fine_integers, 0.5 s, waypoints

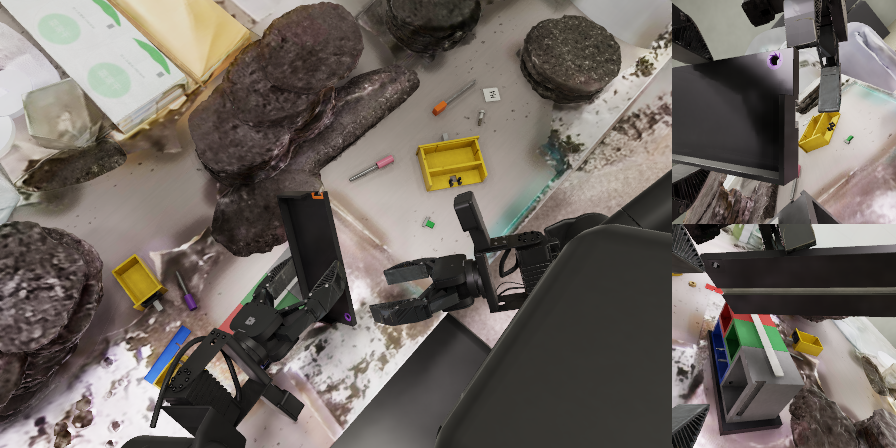R 237 -71 168, 59 69 -42, 24 -64 -72, 106. L 315 -43 242, 14 -96 -26, 68 28 -68, 88. Camera 178 68 946, 22 -23 -95, -72 -69 0
23669,-7061,16787,-21084,591,-8477,10593,31499,-4267,24181,6802,20193,-14585,8811

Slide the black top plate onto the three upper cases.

21836,-7134,15716,-21766,1178,-8647,10772,33190,-7700,24699,10192,21058,-11001,4694
